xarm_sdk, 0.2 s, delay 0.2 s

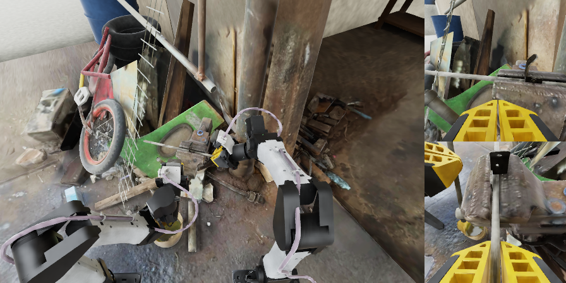R 364 -93 580, 20 80 -56, 97 -26 -2, 8. L 334 39 591, 100 -5 0, -5 -100 -2, 0. Camera -71 -66 1204, 63 -3 -77, -2 -100 1
right.set_servo_cartesian([363.9, -93.1, 580.2, -177.6, -55.9, 72.9])
right.set_gripper_position(72)
left.set_servo_cartesian([334.4, 39.3, 591.1, -86.5, -88.6, -96.2])
left.set_gripper_position(0)

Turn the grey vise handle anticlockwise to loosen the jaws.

right.set_servo_cartesian([359.4, -91.3, 588.9, -178.4, -57.3, 74.5])
right.set_gripper_position(0)
left.set_servo_cartesian([332.8, 72.8, 572.1, -169.9, -87.9, -9.2])
